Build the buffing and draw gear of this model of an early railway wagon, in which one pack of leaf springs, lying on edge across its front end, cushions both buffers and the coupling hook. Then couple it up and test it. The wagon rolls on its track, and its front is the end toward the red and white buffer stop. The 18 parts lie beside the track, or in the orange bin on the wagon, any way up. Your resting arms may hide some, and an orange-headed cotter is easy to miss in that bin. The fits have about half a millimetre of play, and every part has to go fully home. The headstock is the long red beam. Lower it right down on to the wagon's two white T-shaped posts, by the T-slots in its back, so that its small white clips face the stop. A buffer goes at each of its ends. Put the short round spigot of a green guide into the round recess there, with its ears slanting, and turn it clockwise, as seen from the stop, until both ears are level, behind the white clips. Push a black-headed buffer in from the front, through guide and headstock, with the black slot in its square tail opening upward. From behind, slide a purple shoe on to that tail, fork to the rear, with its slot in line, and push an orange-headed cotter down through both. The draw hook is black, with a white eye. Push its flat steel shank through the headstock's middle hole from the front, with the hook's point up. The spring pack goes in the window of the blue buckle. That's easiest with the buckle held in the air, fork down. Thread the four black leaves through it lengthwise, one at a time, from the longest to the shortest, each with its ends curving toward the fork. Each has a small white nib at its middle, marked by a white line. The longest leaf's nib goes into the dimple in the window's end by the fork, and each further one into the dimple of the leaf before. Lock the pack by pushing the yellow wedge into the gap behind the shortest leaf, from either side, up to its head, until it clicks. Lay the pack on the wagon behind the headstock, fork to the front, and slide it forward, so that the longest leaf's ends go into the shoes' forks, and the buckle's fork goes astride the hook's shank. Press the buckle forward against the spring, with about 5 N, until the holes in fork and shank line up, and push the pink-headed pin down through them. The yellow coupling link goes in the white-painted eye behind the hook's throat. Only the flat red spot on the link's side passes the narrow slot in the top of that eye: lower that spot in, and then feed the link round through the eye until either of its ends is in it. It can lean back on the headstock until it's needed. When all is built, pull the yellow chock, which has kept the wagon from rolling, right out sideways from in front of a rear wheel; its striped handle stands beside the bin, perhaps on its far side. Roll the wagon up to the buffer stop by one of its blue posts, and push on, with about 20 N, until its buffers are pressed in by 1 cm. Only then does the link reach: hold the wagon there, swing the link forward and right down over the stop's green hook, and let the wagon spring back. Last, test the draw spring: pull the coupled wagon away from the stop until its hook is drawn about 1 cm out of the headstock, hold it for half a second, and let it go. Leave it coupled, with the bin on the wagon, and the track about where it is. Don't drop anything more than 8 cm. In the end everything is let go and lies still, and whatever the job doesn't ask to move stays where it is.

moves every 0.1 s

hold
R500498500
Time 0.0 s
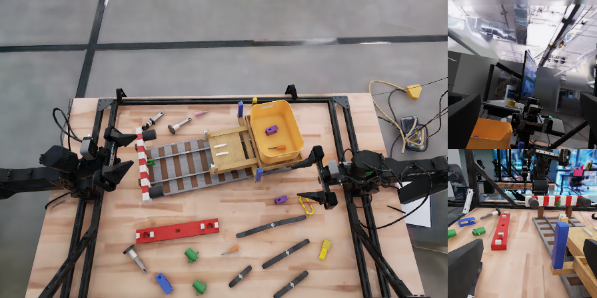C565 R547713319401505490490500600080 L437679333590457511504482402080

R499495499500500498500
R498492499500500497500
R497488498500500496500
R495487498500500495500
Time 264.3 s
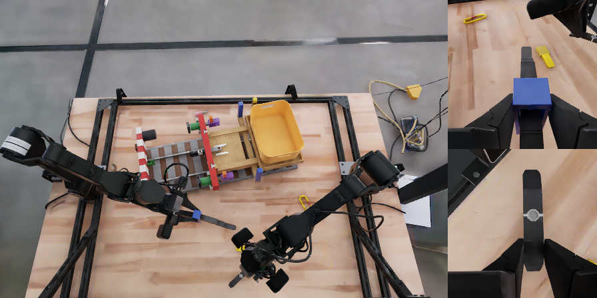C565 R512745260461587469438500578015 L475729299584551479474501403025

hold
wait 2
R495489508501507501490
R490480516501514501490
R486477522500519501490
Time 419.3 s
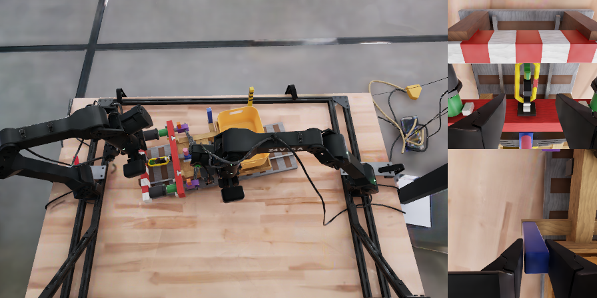C565 R496725324489599498481500598016 L434719345527596505481500598040

R503500501
R504499501
R504500501
R503500502
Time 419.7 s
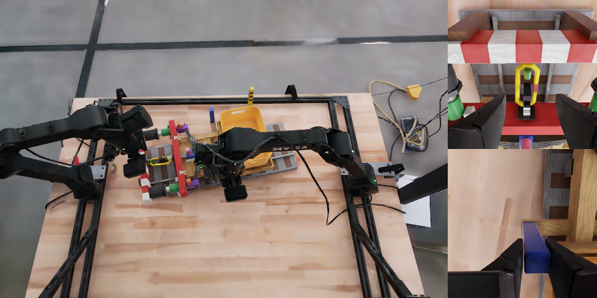C565 R498725325488599498481500598016 L434719345527596505481500598040

R503500501
R503500501
hold
hold
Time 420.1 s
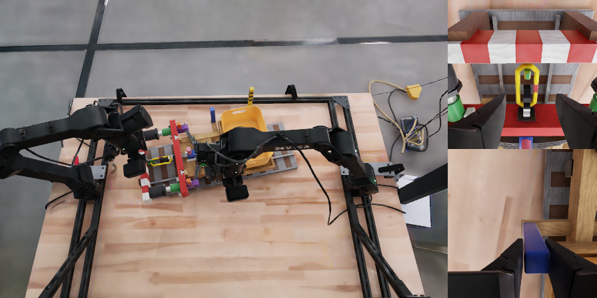C565 R499725325488599498481500598016 L434719345527596505481500598040

hold
hold
R503500501
R505500501
R506500501
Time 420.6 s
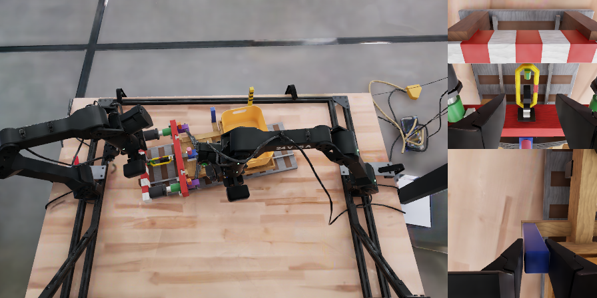C565 R499725325486599498481500598016 L434719345527596505481500598040

R506500501
R507500502
R507500502
R505500501
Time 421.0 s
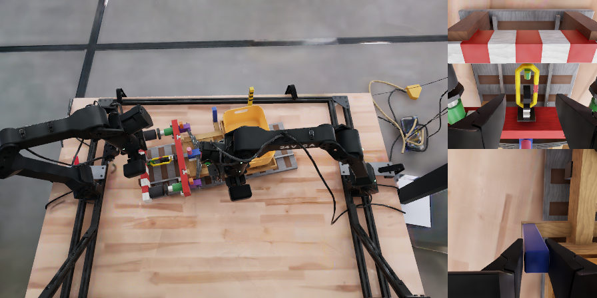C565 R501725325485599498481500598016 L434719345527596505481500598040

R505500501
R507500502
R507500502
R505500501
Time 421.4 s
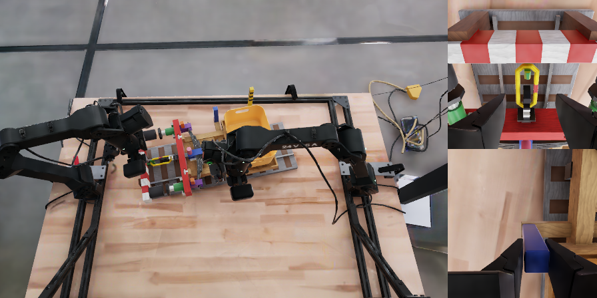C565 R501725325485599497481500598016 L434719345527596505481500598040

R503500501
R503500501
R503500501
R503499501
R504500501
R503500501
R503500501
R503500501
R503500501
R504500501
R503500501
R503500501
R503500501
R503500501
R503500501
R503500501
R503500501
R503500501
R503500501
R503500501
R503500501
R501499500
R499499500
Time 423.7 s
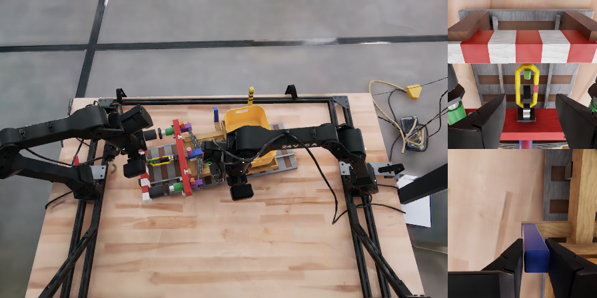C565 R501725325485599497481500598016 L434719345527596505481500598040

R497499499
R496499499
R496500499
R495499500
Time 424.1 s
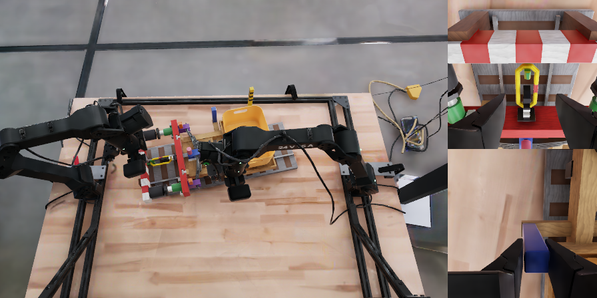C565 R500725325486599498481500598016 L434719345527596505481500598040

R495499500
R495499499
R497499500
hold
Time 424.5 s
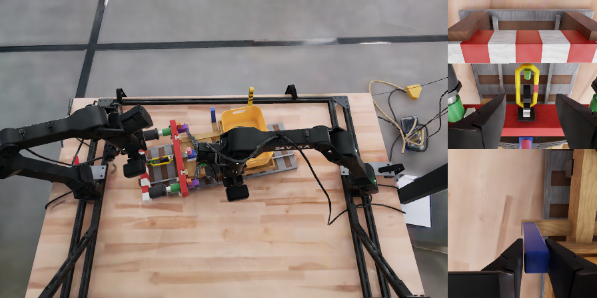C565 R499725325488599498481500598016 L434719345527596505481500598040

R499500500500500500525
R499500500500500500525
R499500500500500500521
hold
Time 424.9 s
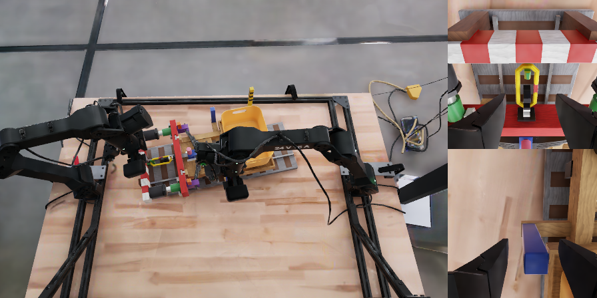C565 R499725325487599498481500598039 L434719345527596505481500598040

hold
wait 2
R502487500
R504475500
R505468500
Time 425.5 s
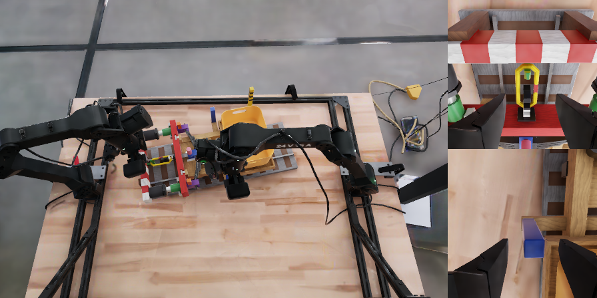C565 R499719325488599498481500598039 L434719345527596505481500598040

R505468501
R503482501
R501494501
hold
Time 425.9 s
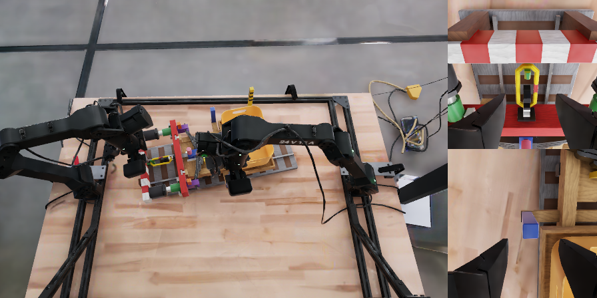C565 R500712325488599498481500598039 L434719345527596505481500598040

hold
hold
hold
hold
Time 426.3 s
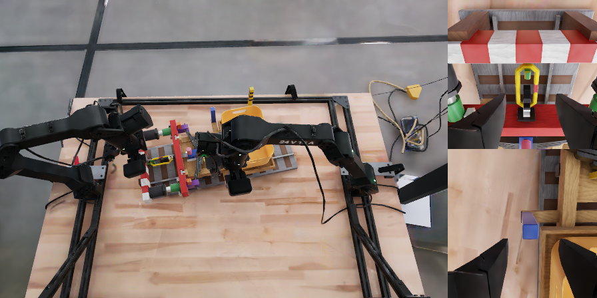C565 R500712325488599498481500598039 L434719345527596505481500598040

hold
hold
hold
hold
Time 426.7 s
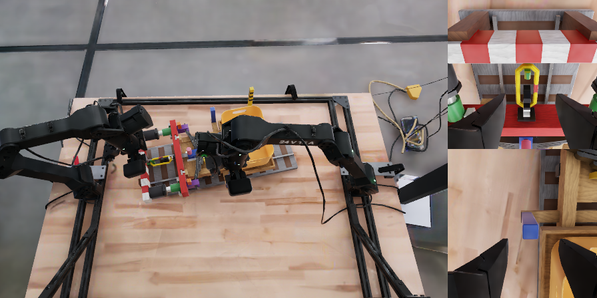C565 R500712325488599498481500598039 L434719345527596505481500598040

hold
hold
hold
hold
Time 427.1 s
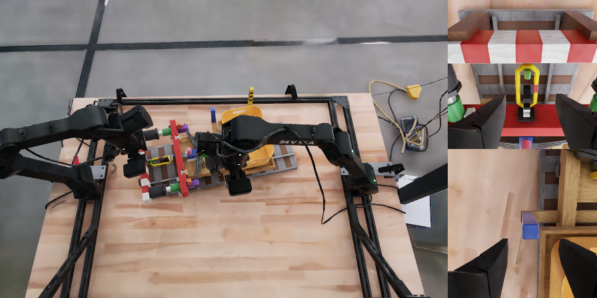C565 R500712325488599498481500598039 L434719345527596505481500598040

done
